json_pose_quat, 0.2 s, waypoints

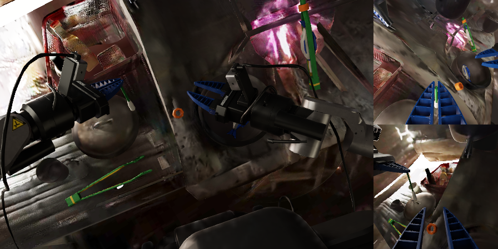R 412 -92 228, 66 68 -33, 59 -73 -34, 30. L 483 86 249, 33 -79 -52, -75 -55 36, 5. Camera 183 9 1001, 19 -7 -98, -32 -95 0
{"right": {"position": [0.412, -0.092, 0.228], "rotation": [0.319, -0.796, -0.177, -0.483], "gripper": 0.030}, "left": {"position": [0.483, 0.086, 0.249], "rotation": [0.354, 0.813, -0.314, 0.340], "gripper": 0.005}}

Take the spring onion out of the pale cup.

{"right": {"position": [0.424, -0.041, 0.244], "rotation": [0.357, -0.775, -0.201, -0.481], "gripper": 0.031}, "left": {"position": [0.481, 0.040, 0.269], "rotation": [0.347, 0.814, -0.367, 0.286], "gripper": 0.000}}
